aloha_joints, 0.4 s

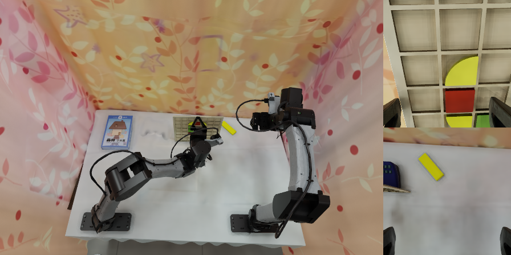R joints -7 87 93 -70 -10 -6, 350 -324 268, 46 12 -88, 5 -99 -10, 92. L joints -60 121 71 39 -59 81, 385 -66 183, 100 -1 -9, -9 0 -100, 78. Camera -87 -22 991, 49 -2 -87, 1 -100 3
[-1.042, 2.112, 1.246, 0.680, -1.029, 1.417, 0.79, -0.124, 1.514, 1.621, -1.217, -0.176, -0.110, 0.93]

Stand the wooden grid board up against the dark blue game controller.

[-1.032, 2.131, 1.283, 0.662, -1.039, 1.416, 0.79, -0.124, 1.514, 1.621, -1.217, -0.176, -0.110, 0.93]
